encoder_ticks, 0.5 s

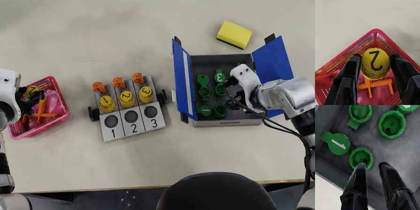R joints -75 -57 46 22 66 72 21, 352 -159 58, 31 33 -89, 51 -85 -14, 18. L joints -54 75 -28 43 -49 31 -40, 384 364 115, 77 -13 -63, -23 -97 -7, 31. Camera 76 54 682, 41 -2 -91, -4 -100 0
1193,1400,2576,2296,2798,2863,2288,18,1434,2907,1727,2537,1491,2397,1599,31

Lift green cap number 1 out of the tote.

1205,1419,2595,2320,2767,2822,2312,18,1458,2872,1725,2574,1499,2345,1600,0
